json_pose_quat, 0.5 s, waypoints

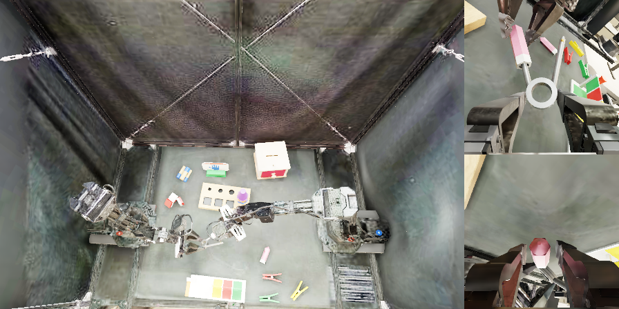R -27 57 94, -20 51 -84, -83 -55 -13, 35. L -88 140 90, -8 -92 -39, -83 -16 54, 38. Camera -231 -4 1239, 44 2 -90, 3 -100 -1
{"right": {"position": [-0.027, 0.057, 0.094], "rotation": [0.189, -0.853, 0.436, 0.215], "gripper": 0.035}, "left": {"position": [-0.088, 0.140, 0.090], "rotation": [0.502, 0.724, -0.412, 0.231], "gripper": 0.038}}

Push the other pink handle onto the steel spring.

{"right": {"position": [-0.023, 0.025, 0.140], "rotation": [0.180, -0.862, 0.414, 0.231], "gripper": 0.036}, "left": {"position": [-0.088, 0.139, 0.091], "rotation": [0.504, 0.723, -0.412, 0.231], "gripper": 0.000}}
